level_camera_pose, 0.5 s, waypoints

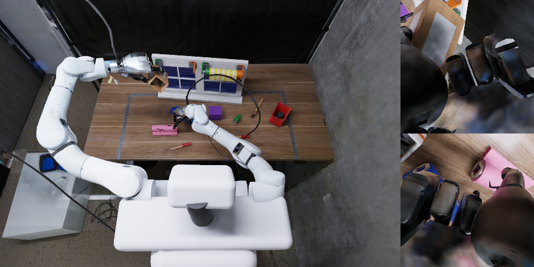R -168 1243 704, -34 88 -33, 0 -35 -94, 52, tips -27 -131 246, -26 -195 247, -5 -142 145, 20 -138 143, 37 -147 131. L -220 848 738, 35 86 37, 79 -48 38, 52, tips -47 137 233, -48 202 231, -20 155 132, 0 156 130, 15 166 116. Camera 1308, -1 89 46, 100 2 0
R458811426466588467500465406052t500500500i500500500m500500500r500500500l500500500 L445712435535586537579452538052t500500500i500500500m500500500r500500500l500500500

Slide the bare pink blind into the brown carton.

R458821426466588466501464407054t500499500i500501500 L445712435534586537579452538030
